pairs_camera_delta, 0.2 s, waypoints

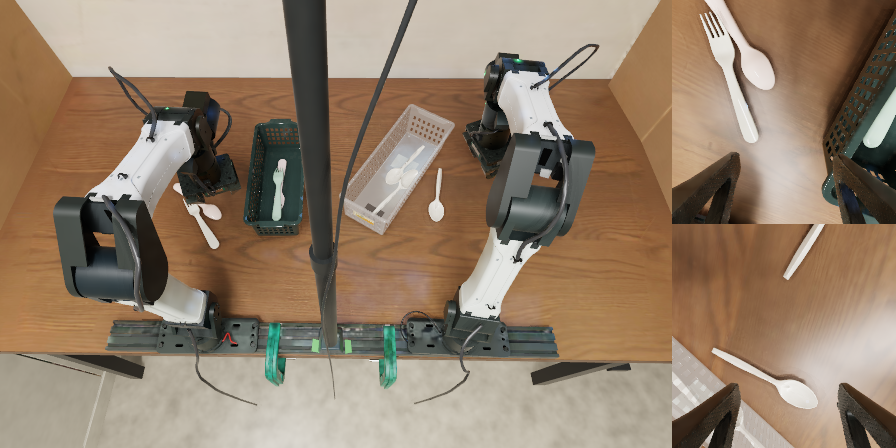R 321 -130 860, 15 44 88, 29 84 -47, 59. L -252 -63 840, -5 36 93, 93 -31 17, 59. Camera 838, -1 -48 -88

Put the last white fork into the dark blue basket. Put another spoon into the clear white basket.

R: position x=+36 y=-3 z=-3 rotation rx=+0.5 ry=+3.9 rz=+5.0 grip=+1 | L: position x=-18 y=+7 z=-2 rotation rx=+1.5 ry=-1.2 rz=-2.0 grip=+1
